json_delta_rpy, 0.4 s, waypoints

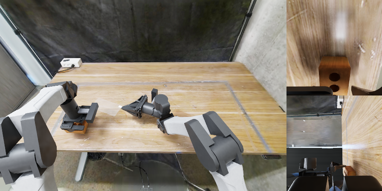R 466 133 110, 42 91 -3, -1 -3 -100, 1. L 422 391 45, 2 1 -100, -100 5 -2, 74. Camera 64 27 627, 69 2 -73, 1 -100 -2

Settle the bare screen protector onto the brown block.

{"right": {"position": {"x": -8.5, "y": 58.8, "z": -24.3}, "rotation": {"roll": -0.8, "pitch": 1.9, "yaw": 4.8}, "grip": 0.00}, "left": {"position": {"x": -13.5, "y": 22.0, "z": 43.7}, "rotation": {"roll": 1.7, "pitch": -4.5, "yaw": 4.0}}}
